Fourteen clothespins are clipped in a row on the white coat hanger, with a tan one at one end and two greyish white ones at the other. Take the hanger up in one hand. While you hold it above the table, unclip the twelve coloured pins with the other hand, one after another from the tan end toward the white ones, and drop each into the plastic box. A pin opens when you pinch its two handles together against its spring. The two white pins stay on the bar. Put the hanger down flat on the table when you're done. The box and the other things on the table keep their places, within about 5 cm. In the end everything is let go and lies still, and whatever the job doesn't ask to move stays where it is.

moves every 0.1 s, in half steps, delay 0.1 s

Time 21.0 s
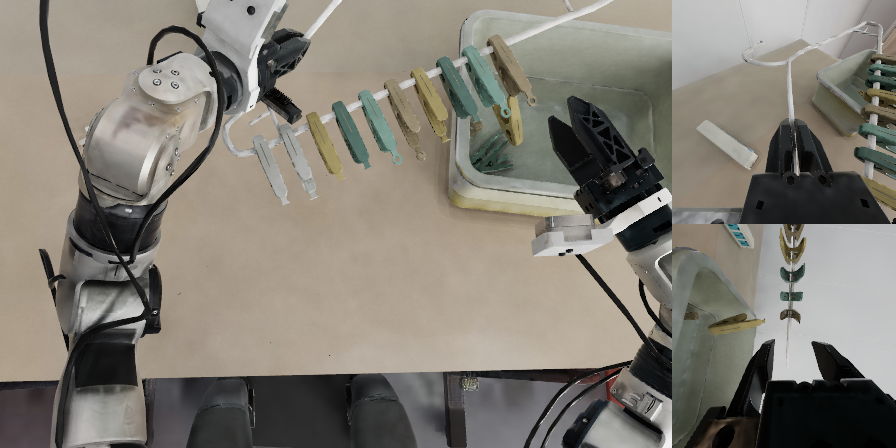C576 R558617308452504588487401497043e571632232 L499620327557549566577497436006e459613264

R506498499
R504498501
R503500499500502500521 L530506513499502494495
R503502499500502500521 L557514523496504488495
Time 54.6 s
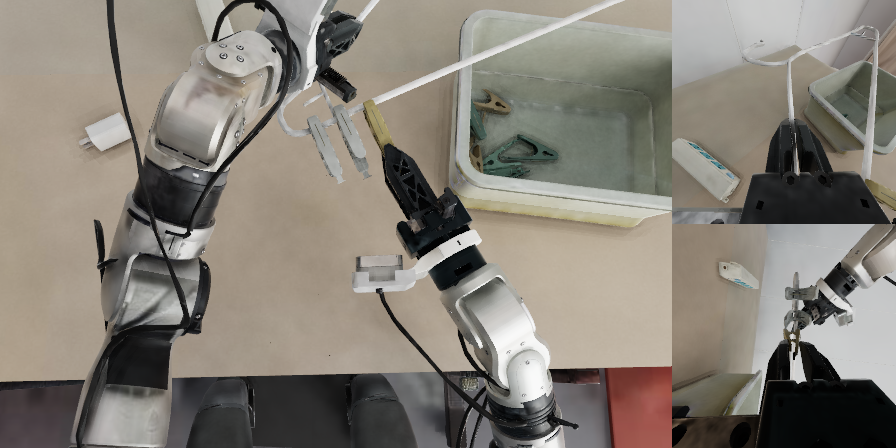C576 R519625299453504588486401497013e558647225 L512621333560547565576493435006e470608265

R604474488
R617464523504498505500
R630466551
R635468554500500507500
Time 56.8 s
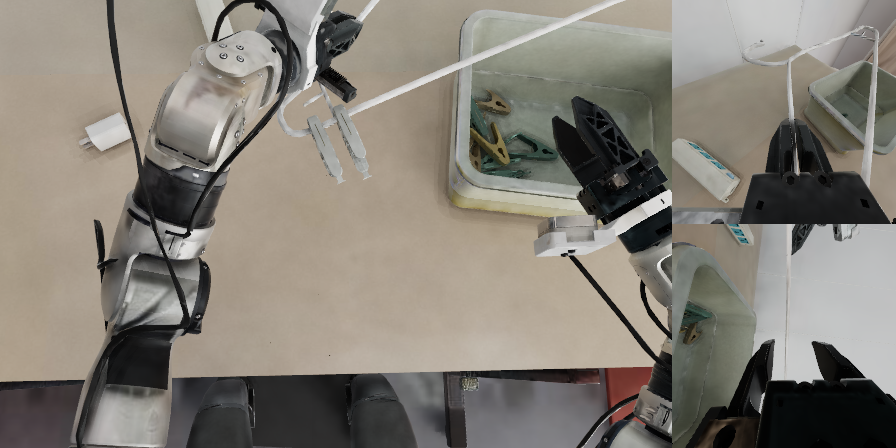C576 R559618307453504588487401498044e576627227 L512621333560547565576492435006e468609264

R572494406469508532500 L458518426500512493495
R576482397470510538500 L451516407501516491495
R577476395470510538500 L447516392502518489495
R577474400473510537500 L444516390503518488495
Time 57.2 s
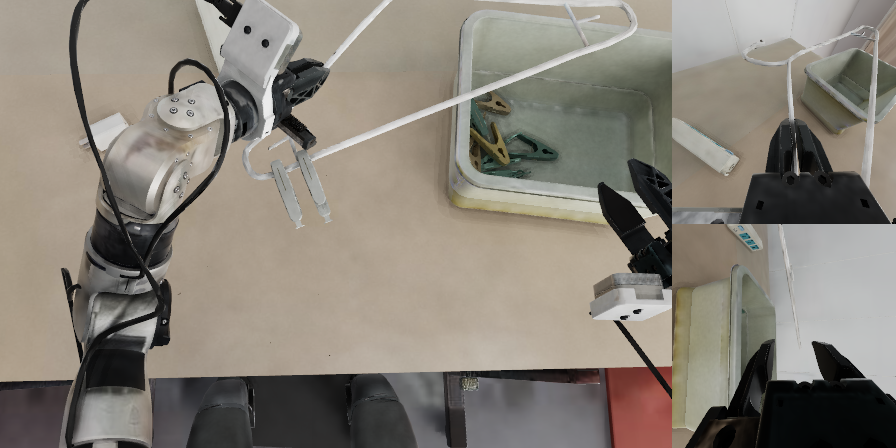C576 R573620291458517589504402520044e580624213 L503627321564547561572489432006e458622261

R563474420480508530500 L442516389503518488495
R552478436486506524500 L441518391502518487495
R531484465494504513500 L441520391502518487495
R517492485498502506500 L439522394502518487495e411528392
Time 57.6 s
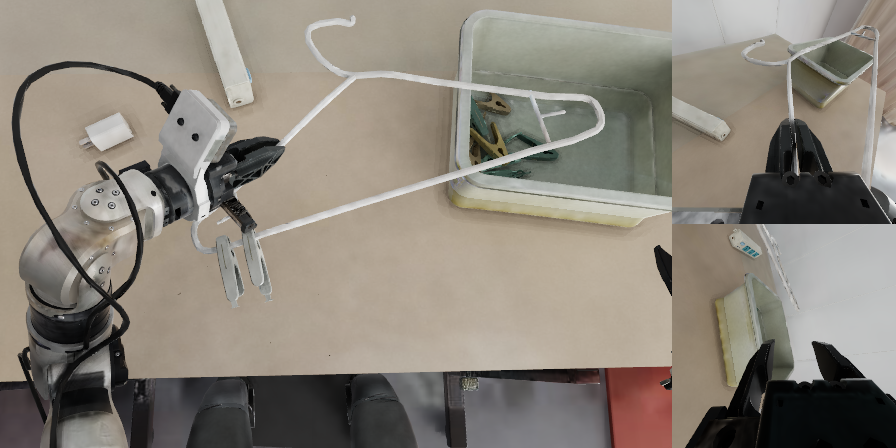C576 R583618278459522588522408533044e581620203 L492632302573542554565484425006e445634249

R508498496 L447540407503516492495e420518382
R507502497 L455556419502516497495
R504506498 L483580460502510508495
R504506498 L492600502502500523495
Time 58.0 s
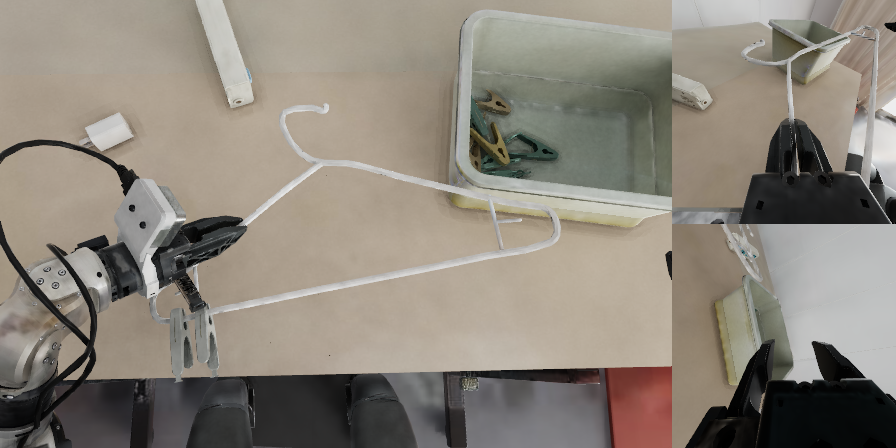C576 R583616277459521589523408533044e581619203 L483643286579541546557481420006e433638231

R504506498 L504612515498498528495
R504504498 L499626512493496529495
L495608504494496523495
L493592500493498517495
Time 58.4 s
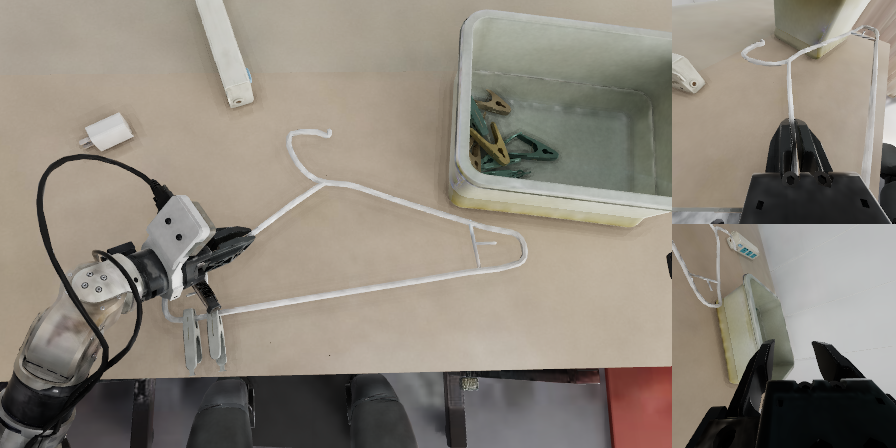C576 R584617276459522589523409533044e581619203 L484659288573552546558490419006e434640227

L491566496495498511495
L491550496496496507495
L492532494
L492526494
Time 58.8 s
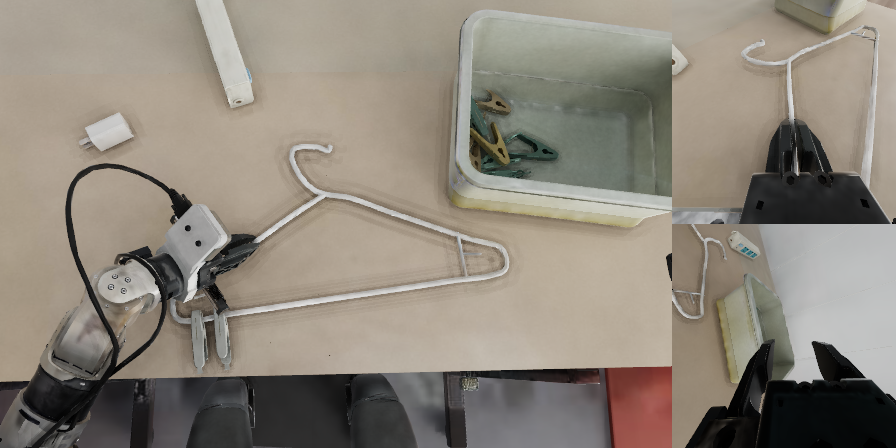C576 R584617276459522589523409533044e581619203 L485669288570556545558493419006e435642227

L491518496
L492516494
L492514494
L492514494
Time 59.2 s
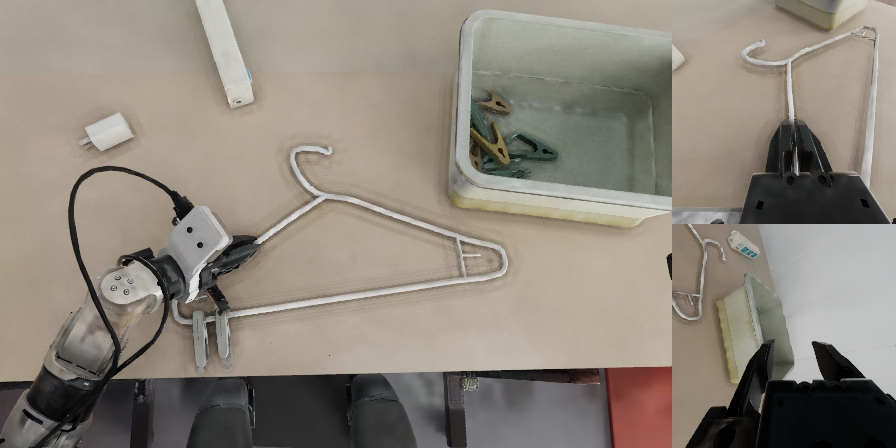C576 R584617276459522589523409533044e581619203 L485670288570556545558493419006e436642226

L492512494
L490512493
L492510494
L494506498
L494502501
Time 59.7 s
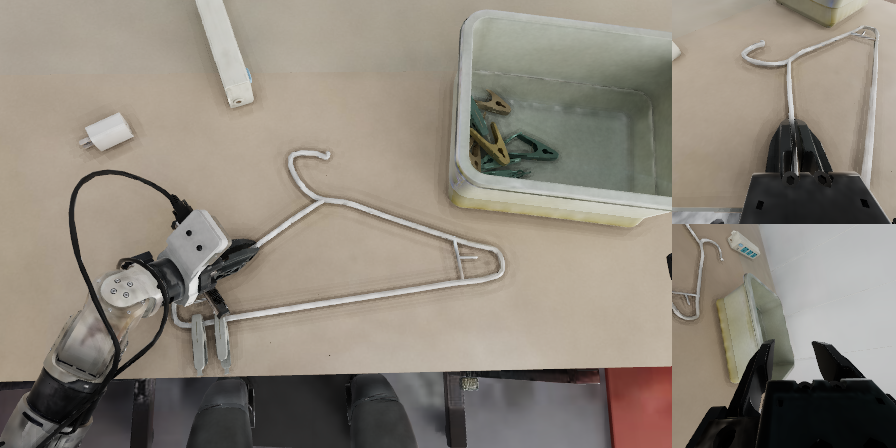C576 R584617276459522589523409533044e581619203 L484671287569557545559492419006e435642225

hold
hold
hold
hold
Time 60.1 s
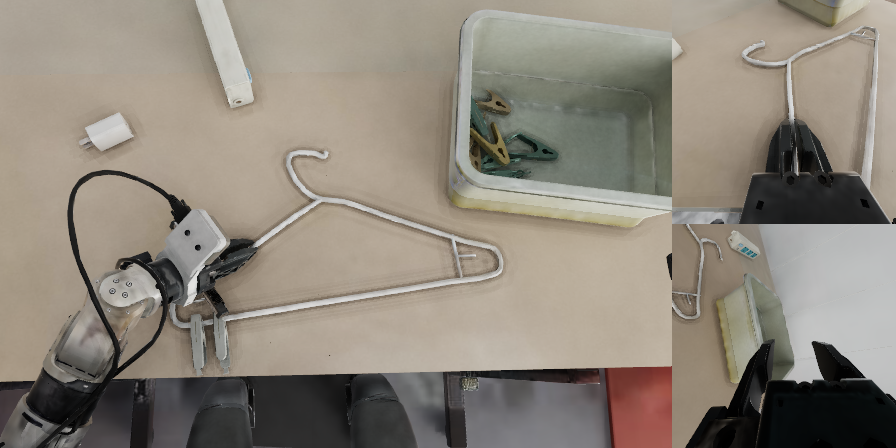C576 R584617276459522589523409533044e581619203 L484671287569557545559492420006e435642225

L500500500500500500521
L500500500500500500521
L500500500500500500515
hold
hold
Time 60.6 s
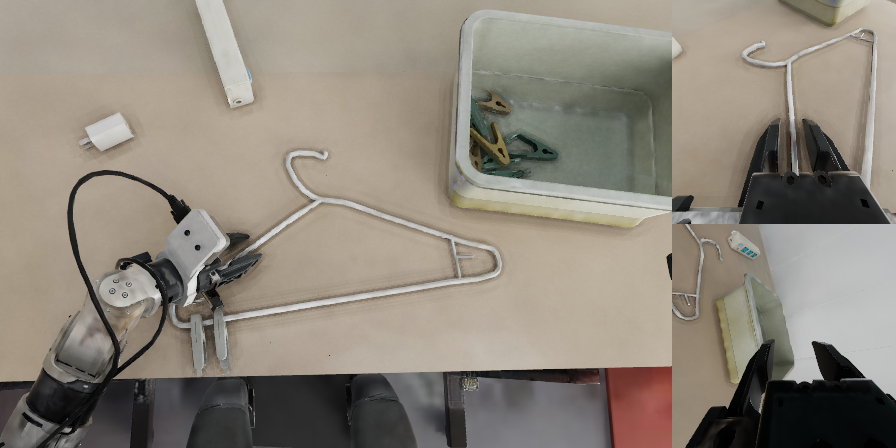C576 R584617276459522589523409533044e581619203 L484671287569557545559492420025e435642225

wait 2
L492468494
L483438489
L477406480501502498515
L475392476499502497515
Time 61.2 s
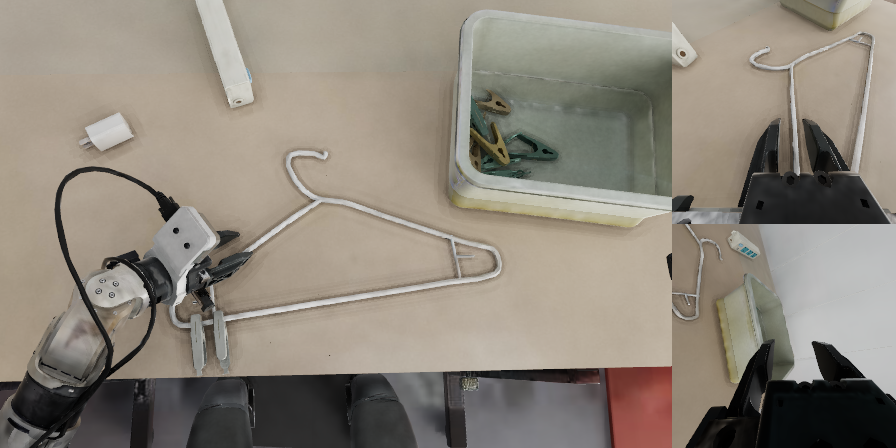C576 R584617276459522589523409533044e581619203 L481666286567558546560493421028e433640225

L475398476499502497509
L478408476
L487444484
L496472492
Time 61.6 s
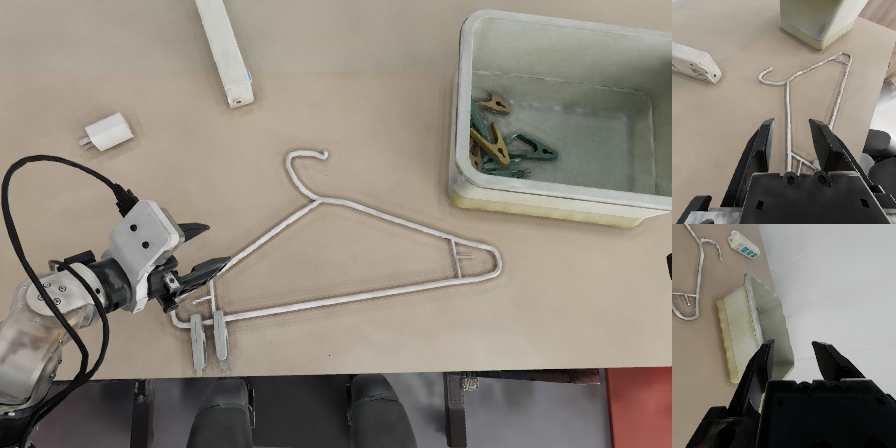C576 R584617276459522589523409533044e581619203 L476650283567558546560493420039e429634226

L501492498
L503496499
L503496499
L502496501
hold
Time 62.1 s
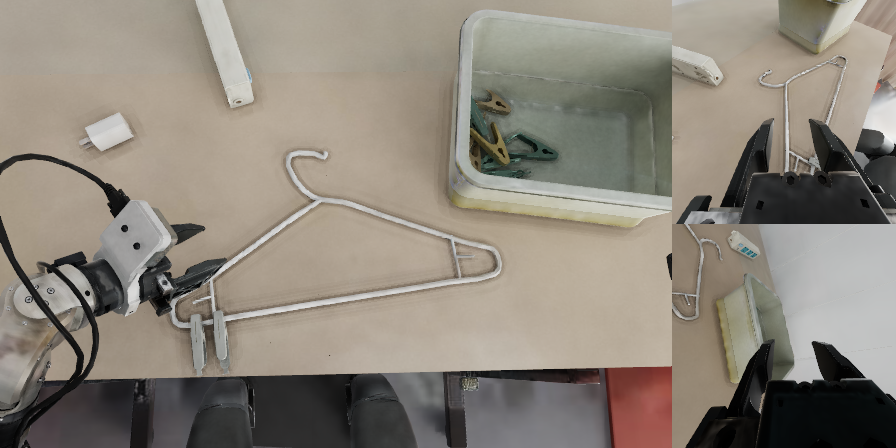C576 R584617276459522589523409533044e581619203 L475648282568558545560492420039e428633226

hold
hold
hold
hold
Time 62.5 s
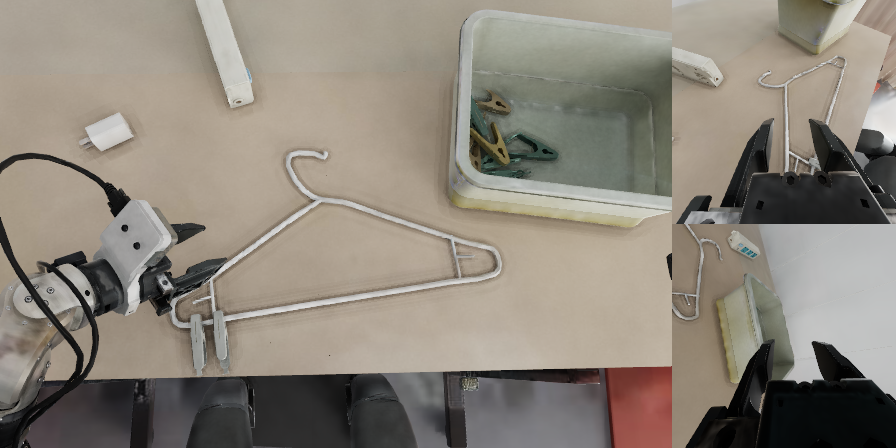C576 R584617276459522589523409533044e581619203 L476648282568557545560492420039e428633227

hold
hold
hold
hold
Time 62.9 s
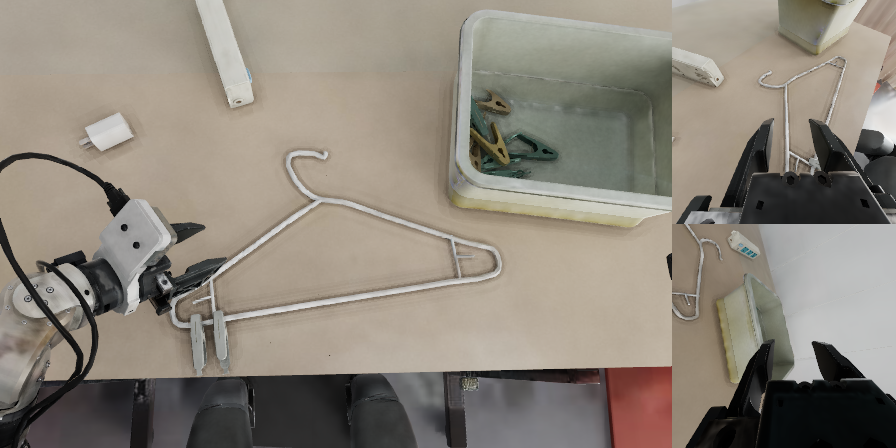C576 R584617276459522589523409533044e581619203 L476647283568557545560492420039e428633227

hold
hold
hold
hold
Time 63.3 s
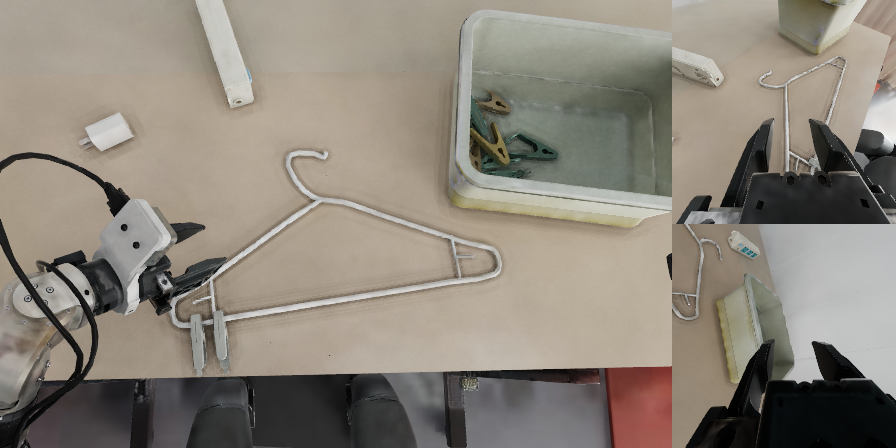C576 R584617276459522589523409533044e581619203 L476647283568557545560492420039e428633227

done
